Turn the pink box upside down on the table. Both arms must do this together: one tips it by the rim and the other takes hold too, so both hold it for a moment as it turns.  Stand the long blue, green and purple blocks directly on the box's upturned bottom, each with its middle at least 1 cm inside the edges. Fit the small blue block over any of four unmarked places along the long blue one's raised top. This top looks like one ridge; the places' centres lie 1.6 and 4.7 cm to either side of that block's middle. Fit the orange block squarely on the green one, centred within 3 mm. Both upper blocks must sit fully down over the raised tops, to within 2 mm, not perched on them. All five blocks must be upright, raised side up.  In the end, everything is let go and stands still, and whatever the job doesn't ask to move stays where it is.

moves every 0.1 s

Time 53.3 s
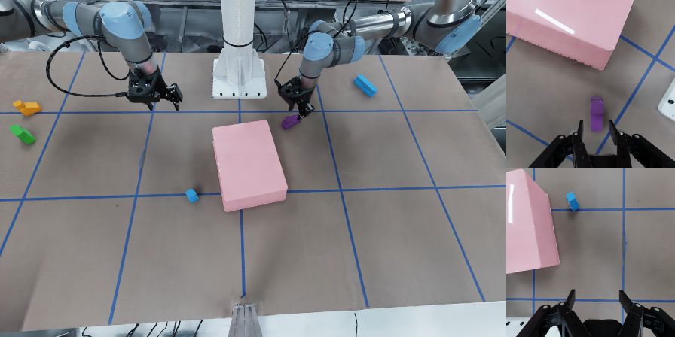C565 R425659379500600500400500497087 L551682397500600500444500583054

L498515503
L499515503
L499515502
L500514502
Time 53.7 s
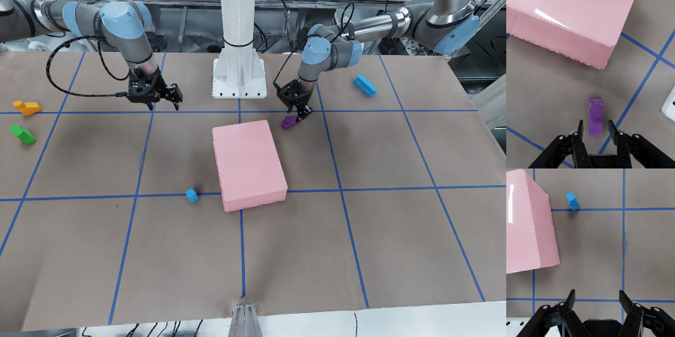C565 R425659379500600500400500497087 L551686398500600500444500583054

L500514502
L500513502
L500513502
L500511502
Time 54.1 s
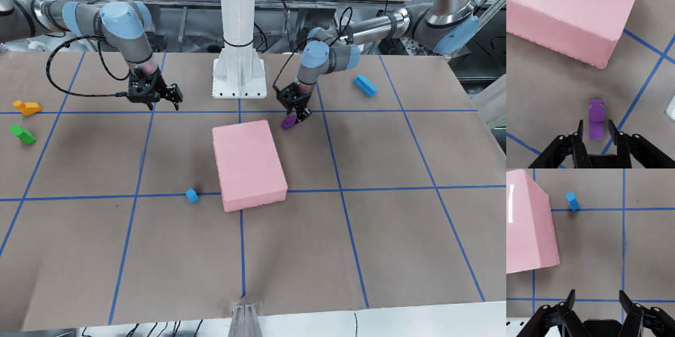C565 R425659379500600500400500497087 L551689398500600500444500583054

L500511502
L500510502
L500509501
L500508501
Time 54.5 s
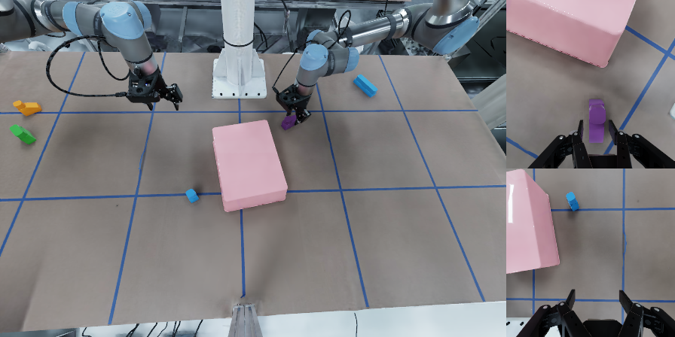C565 R425659379500600500400500497087 L551691398500600500444500583054

L500507501
L499507501
L499506502
L499505502
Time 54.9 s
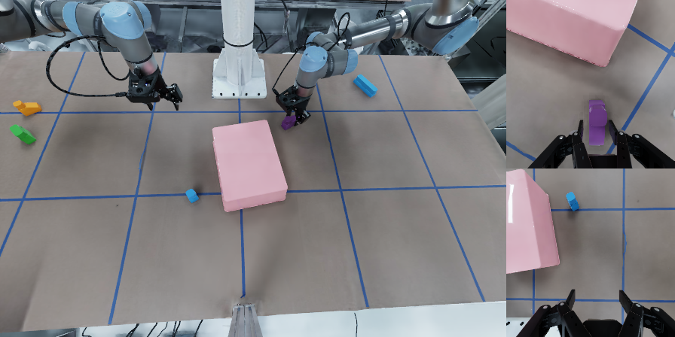C565 R425659379500600500400500497087 L551693398500600500444500583054

L499505502
L500504501
L500504501
L500504501
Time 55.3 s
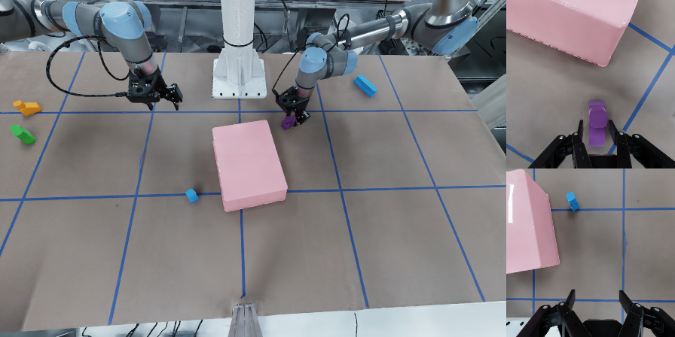C565 R425659379500600500400500497087 L551694398500600500444500583054

L500505501
L499505501
L499505502
L499505502
